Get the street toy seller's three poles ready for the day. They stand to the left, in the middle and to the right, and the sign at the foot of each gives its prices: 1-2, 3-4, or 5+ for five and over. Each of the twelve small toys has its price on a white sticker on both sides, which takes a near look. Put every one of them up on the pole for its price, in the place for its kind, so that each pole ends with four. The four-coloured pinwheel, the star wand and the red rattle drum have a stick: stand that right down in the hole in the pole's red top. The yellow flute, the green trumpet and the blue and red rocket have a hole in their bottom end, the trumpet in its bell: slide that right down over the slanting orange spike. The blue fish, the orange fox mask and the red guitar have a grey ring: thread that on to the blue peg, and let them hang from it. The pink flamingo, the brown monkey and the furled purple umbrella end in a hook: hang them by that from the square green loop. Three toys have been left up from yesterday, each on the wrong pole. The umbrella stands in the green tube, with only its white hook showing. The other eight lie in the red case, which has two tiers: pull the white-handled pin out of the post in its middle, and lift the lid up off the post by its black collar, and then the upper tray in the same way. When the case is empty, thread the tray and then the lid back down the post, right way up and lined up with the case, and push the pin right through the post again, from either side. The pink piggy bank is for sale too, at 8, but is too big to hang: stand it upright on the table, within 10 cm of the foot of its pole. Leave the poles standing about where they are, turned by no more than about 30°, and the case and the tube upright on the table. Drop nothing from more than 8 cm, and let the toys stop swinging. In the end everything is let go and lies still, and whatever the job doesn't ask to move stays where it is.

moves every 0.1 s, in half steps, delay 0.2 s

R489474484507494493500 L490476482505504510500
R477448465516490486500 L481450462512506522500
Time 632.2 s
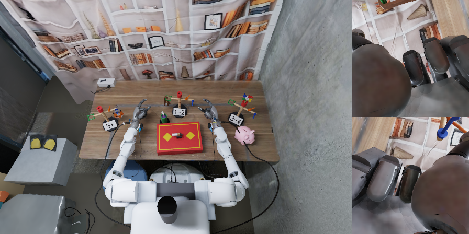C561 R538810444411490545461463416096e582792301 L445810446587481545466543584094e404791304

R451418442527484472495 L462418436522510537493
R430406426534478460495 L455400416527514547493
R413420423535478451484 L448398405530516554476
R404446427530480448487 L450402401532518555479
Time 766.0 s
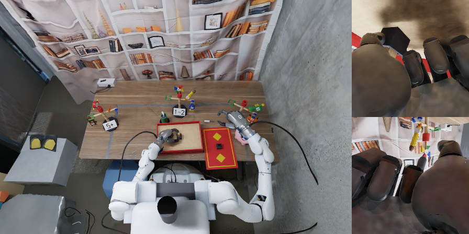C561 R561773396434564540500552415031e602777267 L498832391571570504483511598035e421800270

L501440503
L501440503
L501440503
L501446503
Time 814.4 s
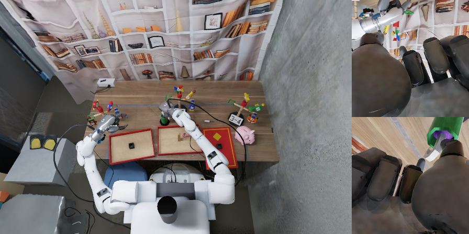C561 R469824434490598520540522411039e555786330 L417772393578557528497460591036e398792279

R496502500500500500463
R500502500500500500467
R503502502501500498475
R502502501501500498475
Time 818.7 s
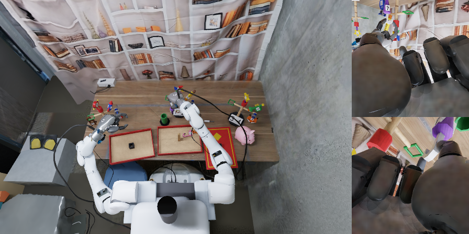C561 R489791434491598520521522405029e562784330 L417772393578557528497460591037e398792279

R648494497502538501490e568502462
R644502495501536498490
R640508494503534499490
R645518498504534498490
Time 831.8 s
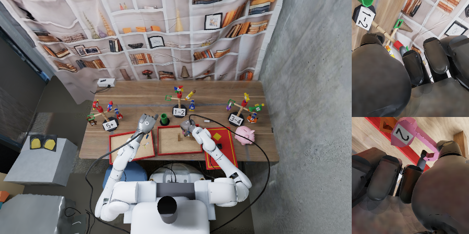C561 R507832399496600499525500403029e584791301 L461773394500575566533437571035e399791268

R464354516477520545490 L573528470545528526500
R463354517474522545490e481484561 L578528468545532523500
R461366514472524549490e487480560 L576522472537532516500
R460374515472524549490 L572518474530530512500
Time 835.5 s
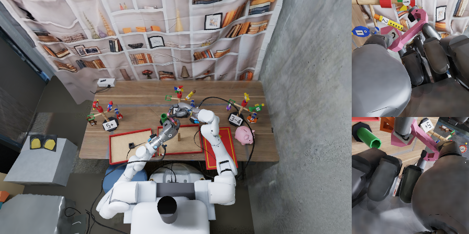C561 R484772403416547473505457410029e568789321 L491781398508526596574433512012e401793272

L501496498
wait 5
R501502498500500500517
R504502498500500500517
R520494503500500500515
R537482509e540480508 L498508503
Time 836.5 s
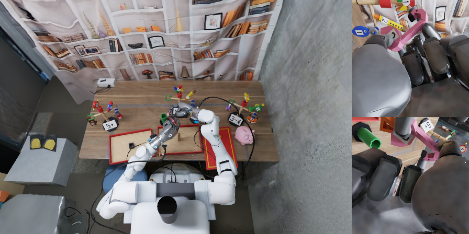C561 R484772403416547473505457410033e569789321 L491781397508525596573433512012e401793272

R551470517e551472513 L498508503
R560466525 L498508503
R544472520 L498506503
R529480513 L499504502
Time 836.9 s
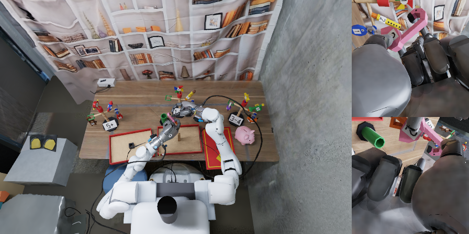C561 R491769404416547472505457410039e574786322 L491780397508525596573433511012e401793272

R512488503e524486503
R504494500e521488501
hold
R498498496
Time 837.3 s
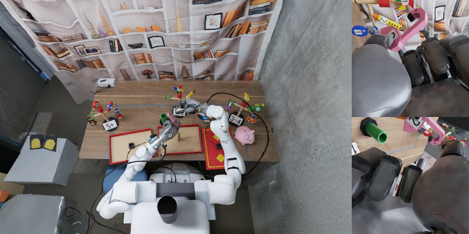C561 R496766406416547473505457410039e578783323 L491781397508525596573433512012e401793272

hold
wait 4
R526504507513504501500 L492520528503506507491
R555508513526506504500 L484540556506512513491
R591520512537512504500 L468566598512516526491
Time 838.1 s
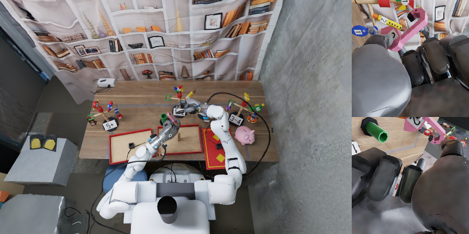C561 R496765406416548474505459409039e580783321 L491781398509525596574433511012e401793274

R611524510548516502500 L461578624517520534491
R617526497553518495500e521536360 L457586638517520541491
R616526487553516490500e520520364 L459586639518520544491
R617524474552512485496 L465572622514514542491
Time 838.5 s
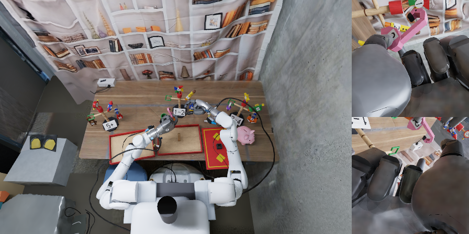C561 R513768408415552495499488401039e582791302 L487795416518520596585448495012e399791291

R623524468550512479500 L470564606512508538491
R632520464546510474500 L485540570509506524491
R637514460543506472500 L489528548504504517491e504474551
R628508468535504474500 L496512521502502508491e495480527
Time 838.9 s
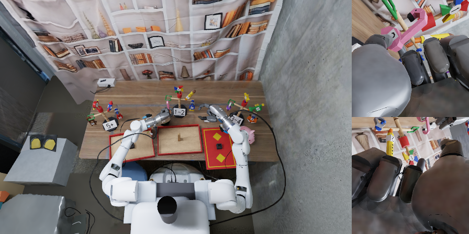C561 R534771403422558522493527404038e585793280 L480809438522516596595474483012e401785313

R613506476528504477500 L496502507
R579504486519502484500
R555504491511502490500e520486494
R528504496505502496500e513490494
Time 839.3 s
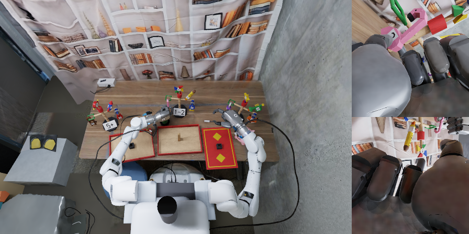C561 R556772396432563537499550413038e589790273 L480812443522516596596479481012e401782319

R513504498
R503504499
hold
hold
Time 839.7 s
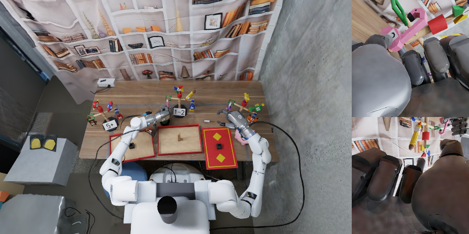C561 R561772396434564540500553415038e591788272 L479812443522516596596479481012e401782319

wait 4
L500502512
L500504523502500501491
L500506531
L502508532
L502506520
L503512511
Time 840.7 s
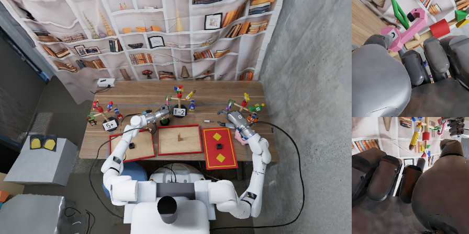C561 R561772396434564540500553415038e591788272 L479812447522515596596479481012e403782322

L503518507e502492513
L502518504e499490513
L499518502
L498518499
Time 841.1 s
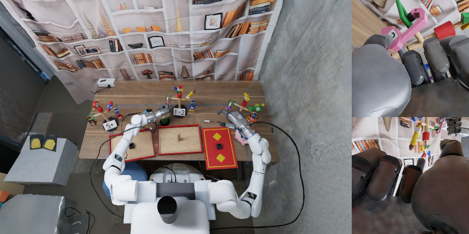C561 R561772396434564540500553415038e591788272 L479814449522515596596479481012e405781325

L499518497
L505518496
L506516494
L505512496
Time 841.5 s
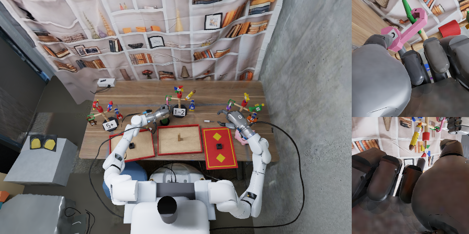C561 R561772396434564540500553415038e591788272 L478816449522514597596479481012e405780325

L504506498e495494504
L504504498e495494504
hold
hold
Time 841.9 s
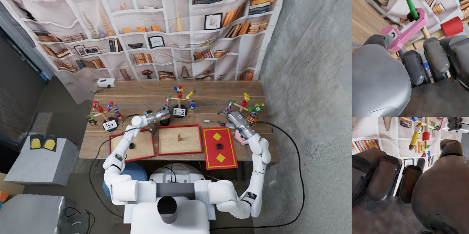C561 R561772396434564540500553415038e591788272 L479818449522515596596479481012e406780326

hold
hold
hold
L500500500500500500517
L496496502500500500517
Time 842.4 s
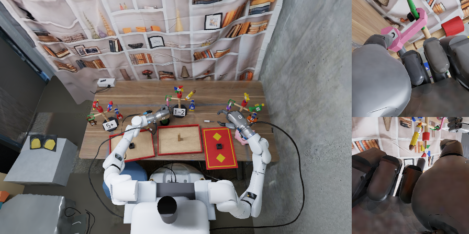C561 R561772396434564540500553415038e591788272 L479818449522515596596480481012e405780326

L496496502500500500512
L494498501
L496500500
L496500500
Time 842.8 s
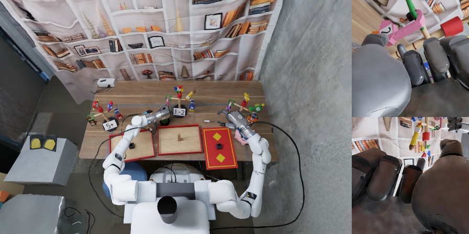C561 R561772396434564540500553415038e591788272 L479818449522515596596479481023e405780326

hold
hold
hold
hold
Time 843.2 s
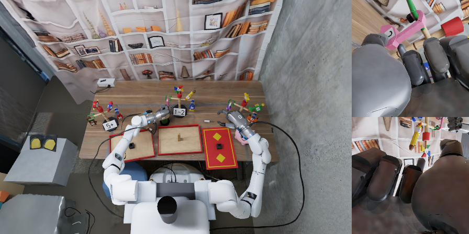C561 R561772396434564540500553415038e591788272 L479818449522515596596479481024e405780326

hold
hold
hold
hold
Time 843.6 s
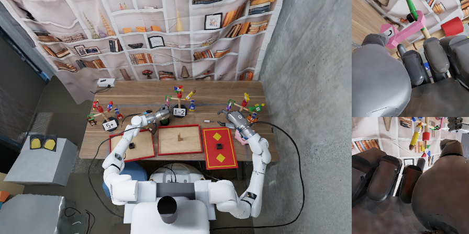C561 R561772396434564540500553415038e591788272 L479818449522515596596480481024e405780326

L497490489
L495478478
L486464458498496496500
L481456444495494492500
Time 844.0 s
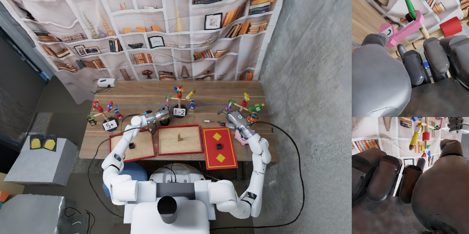C561 R561772396434564540500553415038e591788272 L478817447522515596596480481024e403780324

L462482436479486480500
L447508437468476468500
L435528439463472465500
L435530439461472464500e457494422
